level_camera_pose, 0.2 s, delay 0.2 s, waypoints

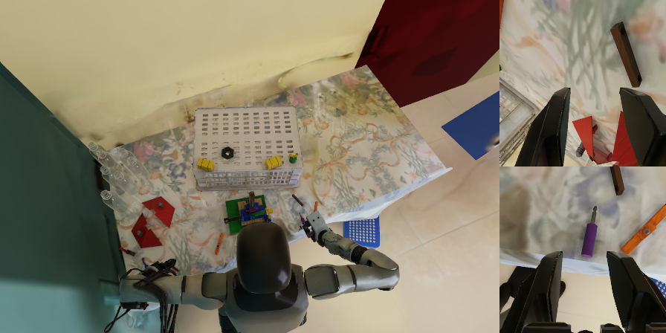R 231 1103 272, -31 78 54, 87 0 49, 32. L -286 1101 134, 32 83 46, -79 50 -35, 37. Camera 1163, 0 90 43, 100 0 0
R558776318469578554587500549032 L428775284532583546421550465037

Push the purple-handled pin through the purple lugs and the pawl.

R559778315477581555593501536032 L417775278514592536411527464038
